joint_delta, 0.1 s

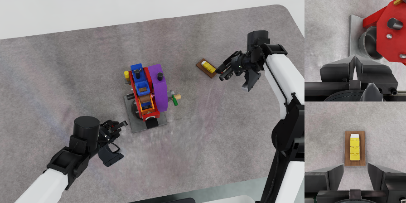R joints -11 135 114 -47 -21 139, 546 -342 63, 42 28 -87, 56 -83 0, 43. L joints -28 91 55 -11 6 134, 366 88 104, 53 -42 -73, 12 -82 56, 0. Camera 162 1 748, 38 -6 -92, -16 -99 0

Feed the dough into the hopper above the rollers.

R502500499500499503501 L513477504477499396513
